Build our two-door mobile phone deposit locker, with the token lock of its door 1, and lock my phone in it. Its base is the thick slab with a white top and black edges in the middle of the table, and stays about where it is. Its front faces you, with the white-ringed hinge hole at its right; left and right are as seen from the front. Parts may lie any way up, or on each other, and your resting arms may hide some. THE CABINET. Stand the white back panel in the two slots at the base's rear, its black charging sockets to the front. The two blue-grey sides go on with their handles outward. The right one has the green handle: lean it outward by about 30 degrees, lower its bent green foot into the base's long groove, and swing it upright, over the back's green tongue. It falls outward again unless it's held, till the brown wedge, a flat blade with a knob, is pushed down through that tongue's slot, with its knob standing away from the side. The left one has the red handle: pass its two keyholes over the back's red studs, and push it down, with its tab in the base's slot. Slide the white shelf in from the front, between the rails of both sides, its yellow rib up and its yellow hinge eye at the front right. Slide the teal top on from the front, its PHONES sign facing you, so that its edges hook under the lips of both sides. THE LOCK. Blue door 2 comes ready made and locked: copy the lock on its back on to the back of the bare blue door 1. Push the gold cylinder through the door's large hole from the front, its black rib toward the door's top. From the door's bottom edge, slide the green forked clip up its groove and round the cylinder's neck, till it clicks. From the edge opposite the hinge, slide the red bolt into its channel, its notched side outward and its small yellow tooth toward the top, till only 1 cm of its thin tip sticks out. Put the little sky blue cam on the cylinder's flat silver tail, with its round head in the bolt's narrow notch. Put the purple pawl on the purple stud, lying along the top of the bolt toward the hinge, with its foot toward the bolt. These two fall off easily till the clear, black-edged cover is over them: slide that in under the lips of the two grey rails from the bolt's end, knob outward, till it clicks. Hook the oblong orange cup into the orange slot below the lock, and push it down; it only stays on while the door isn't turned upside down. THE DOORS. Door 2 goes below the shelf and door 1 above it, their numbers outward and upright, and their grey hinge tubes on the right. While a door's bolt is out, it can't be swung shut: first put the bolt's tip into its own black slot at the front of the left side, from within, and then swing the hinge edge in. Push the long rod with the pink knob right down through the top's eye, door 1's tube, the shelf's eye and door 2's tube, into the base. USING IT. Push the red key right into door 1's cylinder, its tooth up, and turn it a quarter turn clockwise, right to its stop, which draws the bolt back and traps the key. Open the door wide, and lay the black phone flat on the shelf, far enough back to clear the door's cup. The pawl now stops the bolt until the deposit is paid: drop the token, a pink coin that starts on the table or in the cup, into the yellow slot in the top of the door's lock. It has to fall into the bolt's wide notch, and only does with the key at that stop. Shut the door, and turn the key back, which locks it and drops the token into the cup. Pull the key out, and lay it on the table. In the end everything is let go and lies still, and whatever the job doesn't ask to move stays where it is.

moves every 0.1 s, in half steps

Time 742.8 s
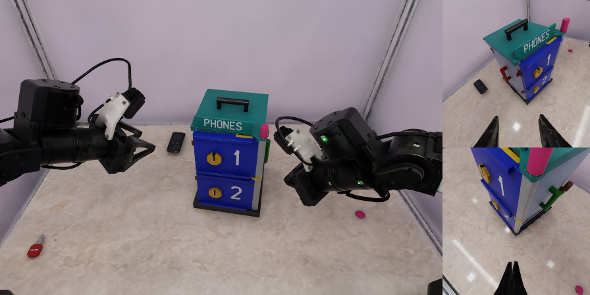C541 R534611352457569558574491566004 L459592363560547565568515428046

R432428510542492556540 L437550488486494509500
R428450503542492556540 L426562488483490510500
R435436506537494551522 L441554488486492507500
R426428512537494556517 L445554486486492507500
R420424518538496562507 L442558485483492506500
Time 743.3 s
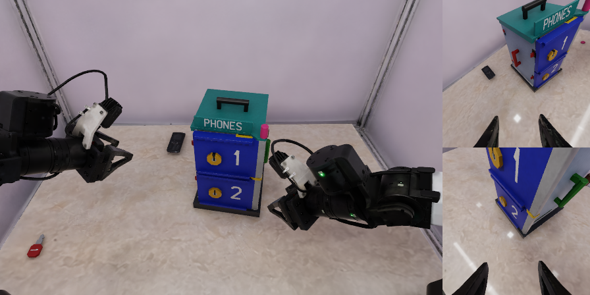C541 R531623349450563559572492570058 L446598363552551568574514434046

R418446514538494562500 L429566485481488507500
R425436513533496557500 L445554486485490505500
R420428518532496560500 L448558483484492503500
R417420521534498563500 L447560481483490501500
R415434518533498566500 L432570481480486500500
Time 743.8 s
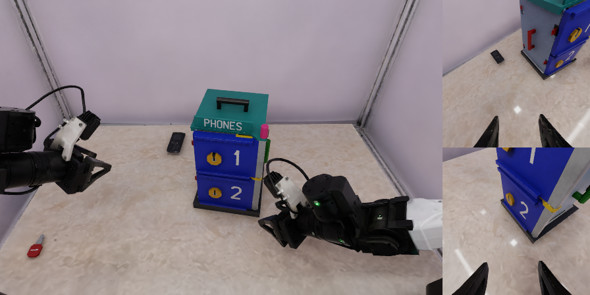C541 R527636347443556560570495572058 L432606361542556571581511443046

R425428515530498559500 L449558482483490501500
R427410519531498561500 L455558479482490500500
R429390522532500563500 L452560478482490500500
R430396520531500561500 L439572478481484498500
R439400515527500553500 L450562479481486498500
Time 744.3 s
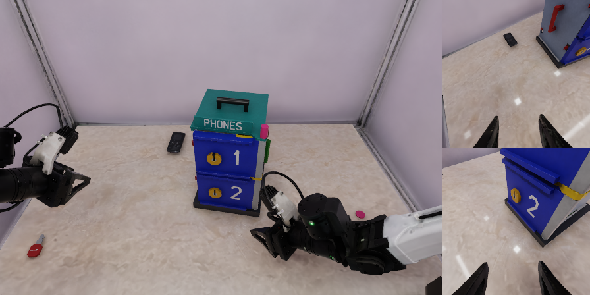C541 R523644347438550561569498572058 L419615359531561573589508455046

R445392515526500550500 L457562478483488497500
R449380517526500550500 L457562478484488494500
R450380517524500546500 L440572475484482494500
R454388515522500543500 L455560479487486495500
R458394513521500541500 L459556479489488494500
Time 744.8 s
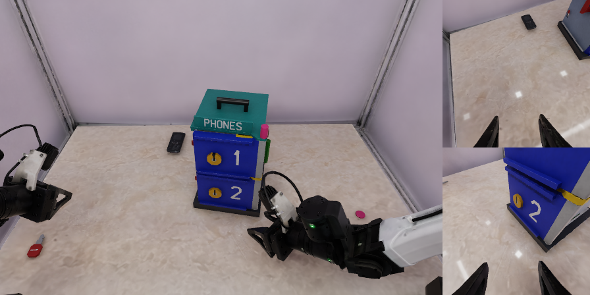C541 R521642347435545562569500573058 L407624356520565573595505469046

R459398512519500540500 L461556478488488493500
R465406514517502536500 L446568474488482493500
R469416514514502531500 L458556480490486493500
R473426513513502527500 L462552480493488494500
R480440509510500522500 L459548484497486495500
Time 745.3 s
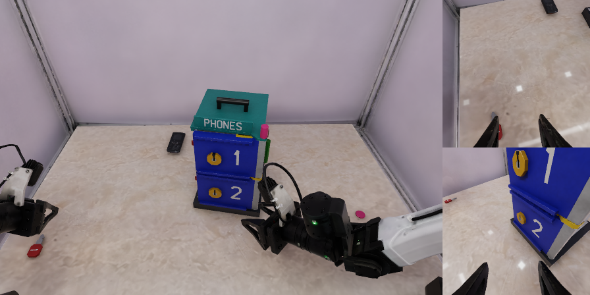C541 R517634349431534564569503572058 L396634351511569571599502483046

R489460505508500516500 L446556479497480495500
R495476503504500509500 L457546485497486495500
R498488501 L461544483500488496500
L457542485501488497500
L450552479501484497500
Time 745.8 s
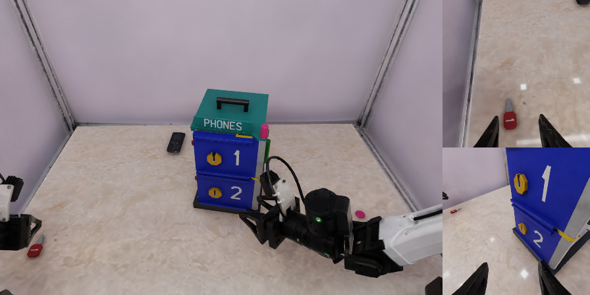C541 R516630349429528565569505572058 L384643346498571571600502501046

R502504499 L466542485501490497500
R500504500 L484540490503496496500
R502504499 L495538494504502498500
R500504500 L498542492503500496500
R500504500 L498538492
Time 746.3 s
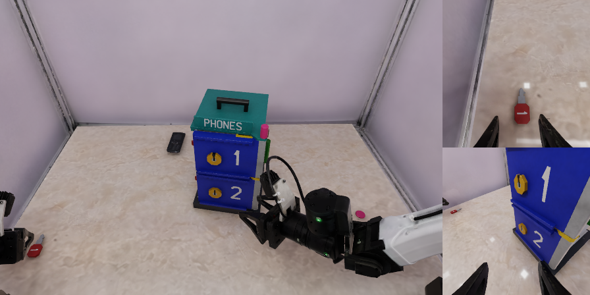C541 R516629349429528565569505572059 L379651343492571570600503509046

R500506500 L505530496
R500506500 L506524499503506496500
R500504500 L511524499503506496500
R500504500 L513524500502506495500
R500504500 L514526498502506495500
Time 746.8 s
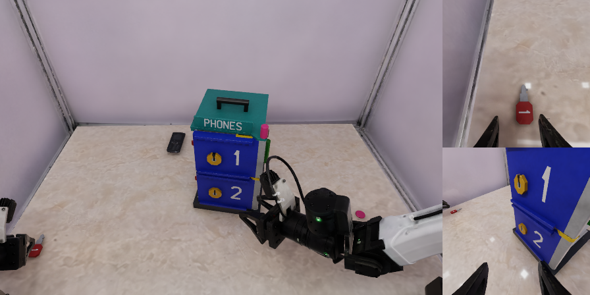C541 R516629349429528565569505572059 L379654342491570570599504509046

R502504499 L514526498502506495500
R502504499 L513520499501506493500
L511514499501506493500
L510508502501504493500
L512506501502506495500
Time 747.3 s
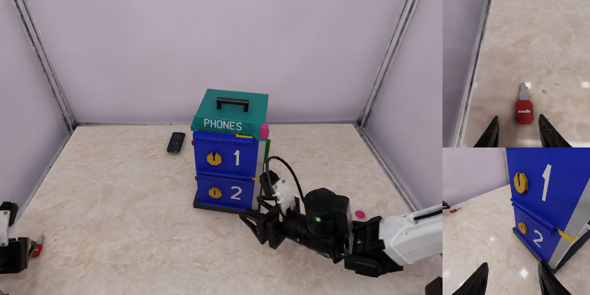C541 R516630349430529565569505572059 L379657341491570570600504509046

L512506501502506495500
L513506500501506493500
L513508500501504493500
L508508498
L506504499
